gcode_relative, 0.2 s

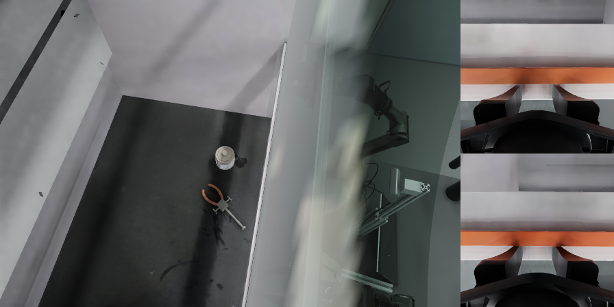R 317 -284 467, 99 4 -12, -4 100 -1, 43. L 293 312 471, 99 6 -10, -6 100 0, 42. Camera 352 386 1295, 10 -42 -90, -97 -23 0

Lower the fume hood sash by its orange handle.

T1 G91 G1 X0.4 Y0.9 Z-7.8 A-0.2 B0.8 C0.0 S43.6
T2 G91 G1 X0.2 Y-0.2 Z-8.6 A-0.3 B0.8 C-0.4 S40.3
